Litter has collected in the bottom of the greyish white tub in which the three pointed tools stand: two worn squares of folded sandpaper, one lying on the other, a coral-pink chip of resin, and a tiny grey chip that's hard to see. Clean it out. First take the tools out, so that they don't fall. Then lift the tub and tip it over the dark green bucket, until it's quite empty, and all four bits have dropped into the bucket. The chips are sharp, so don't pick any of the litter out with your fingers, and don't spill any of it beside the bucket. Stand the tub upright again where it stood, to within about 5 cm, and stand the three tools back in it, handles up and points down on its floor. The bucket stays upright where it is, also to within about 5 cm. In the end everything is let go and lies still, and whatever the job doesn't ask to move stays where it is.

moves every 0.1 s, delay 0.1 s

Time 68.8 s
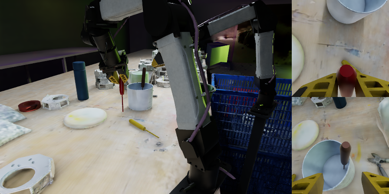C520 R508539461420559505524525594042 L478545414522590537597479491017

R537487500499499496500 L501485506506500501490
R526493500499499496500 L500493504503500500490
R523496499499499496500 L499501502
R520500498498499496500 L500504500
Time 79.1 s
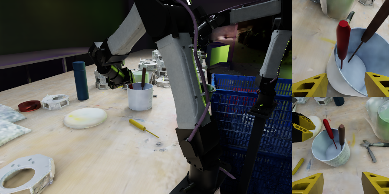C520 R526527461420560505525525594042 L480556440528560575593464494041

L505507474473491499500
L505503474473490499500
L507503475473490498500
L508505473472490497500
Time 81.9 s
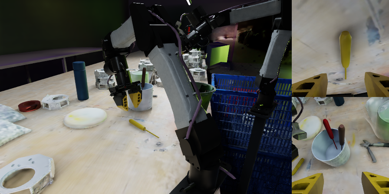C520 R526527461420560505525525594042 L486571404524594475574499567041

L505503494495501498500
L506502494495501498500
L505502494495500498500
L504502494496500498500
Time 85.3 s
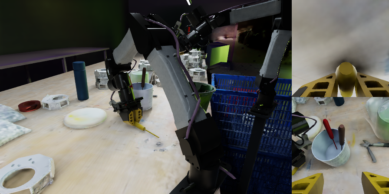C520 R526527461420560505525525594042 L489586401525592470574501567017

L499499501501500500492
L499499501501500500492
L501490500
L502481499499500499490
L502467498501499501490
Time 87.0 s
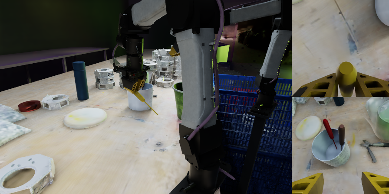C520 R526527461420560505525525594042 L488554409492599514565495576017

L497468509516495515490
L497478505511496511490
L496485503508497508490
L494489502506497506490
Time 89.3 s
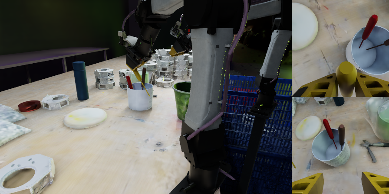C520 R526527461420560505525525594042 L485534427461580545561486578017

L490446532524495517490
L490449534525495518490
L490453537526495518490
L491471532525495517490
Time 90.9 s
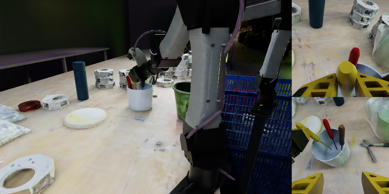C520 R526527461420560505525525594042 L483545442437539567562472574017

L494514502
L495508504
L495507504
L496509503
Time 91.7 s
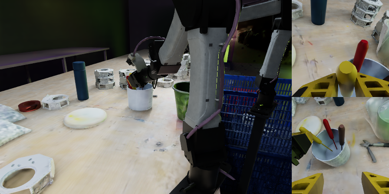C520 R526527461420560505525525594042 L482549441437539567562472574017

L497509503
L497508503
L499505502
L500501501500501500514
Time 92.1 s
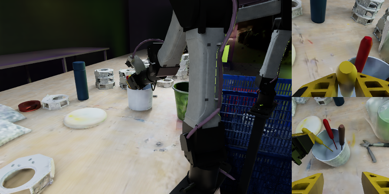C520 R526527461420560505525525594042 L481551441438540567562473573017

hold
L500500500500500500496
L500500500500500500487
L500501499500500500493
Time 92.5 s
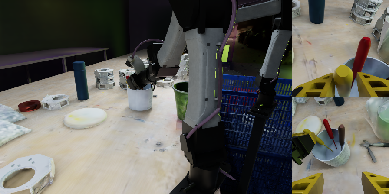C520 R526527461420560505525525594042 L481551442438539568563473573021

hold
hold
hold
hold
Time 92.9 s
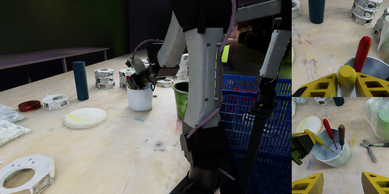C520 R526527461420560505525525594042 L481551442438539568563473573018

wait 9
L499500500499500500505
L500500500499500500505
hold
hold
hold
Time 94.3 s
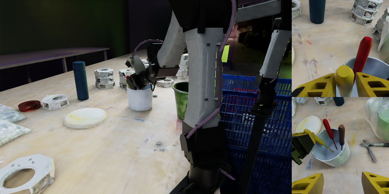C520 R526527461420560505525525594042 L481551442438539568563473573022

hold
L500500501500500500520
L500499501500500500520
L500498501501500500511
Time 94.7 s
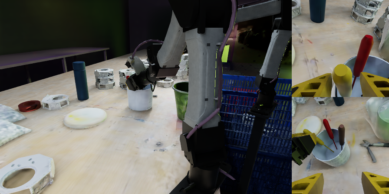C520 R526527461420560505525525594042 L481552441438540568563474573041

L500498501
L500498501
L500498501
L505496495
L509494490500499500500
L516490480
L520486472499498500500
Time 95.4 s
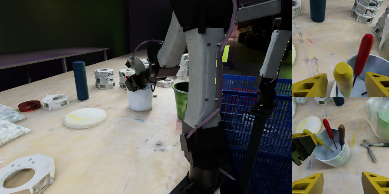C520 R526527461420560505525525594042 L482551440438540568563474573041

L516488475
L514486476498497499500
L513486474496496498500
L515483477497497499500
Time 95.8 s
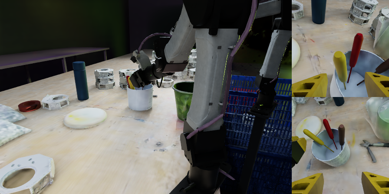C520 R526527461420560505525525594042 L488544434438540568564474573041

L514478482501499499500
L507487488
L502496492
L501501494
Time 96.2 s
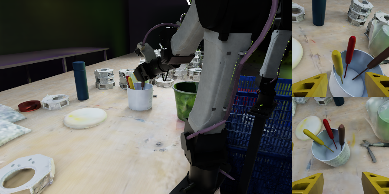C520 R526527461420560505525525594042 L491538431439538569564473572041

L500501495
L500500496
L500499496
L500498497
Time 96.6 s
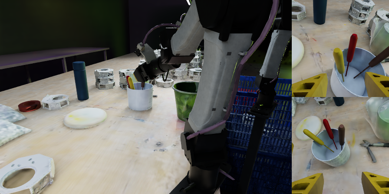C520 R526527461420560505525525594042 L491539430439540568564474572041

L501498497
L501499498
hold
L500502499
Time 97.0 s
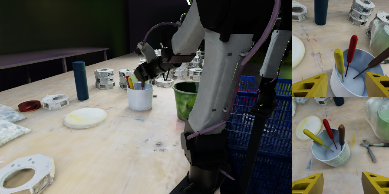C520 R526527461420560505525525594042 L491538430438539568563473573041

L500503499
L500503499
hold
hold
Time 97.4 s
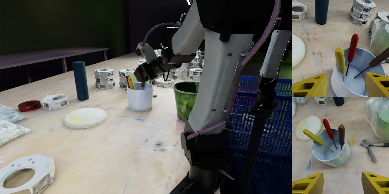C520 R526527461420560505525525594042 L491539429438540568563473573041

hold
hold
hold
hold
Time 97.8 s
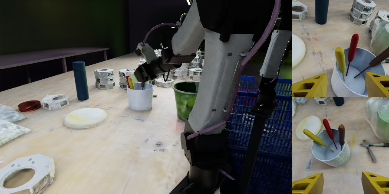C520 R526527461420560505525525594042 L491539429438540568563473573041

hold
hold
hold
hold
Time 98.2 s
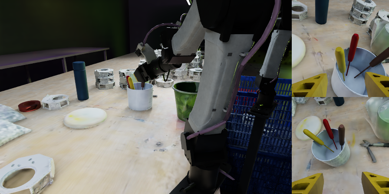C520 R526527461420560505525525594042 L491539429438540568563473573041

hold
hold
hold
hold
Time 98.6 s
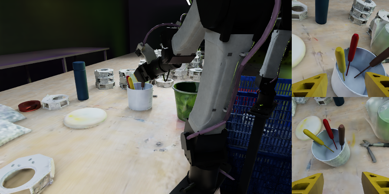C520 R526527461420560505525525594042 L491539429438540568563473573041

done
